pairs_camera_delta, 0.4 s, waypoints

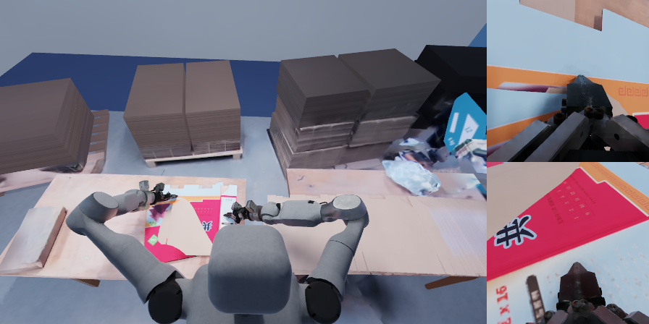R -104 295 1222, -79 18 58, 27 -75 61, 0. L -389 201 1303, 42 8 90, 88 -29 -38, 0. Camera 1165, 2 -63 -78

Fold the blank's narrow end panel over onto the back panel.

R: position x=+0 y=+6 z=+8 rotation rx=+0.0 ry=+0.0 rz=+0.1 | L: position x=-1 y=+2 z=+0 rotation rx=-0.3 ry=-0.1 rz=+0.1 grip=+1
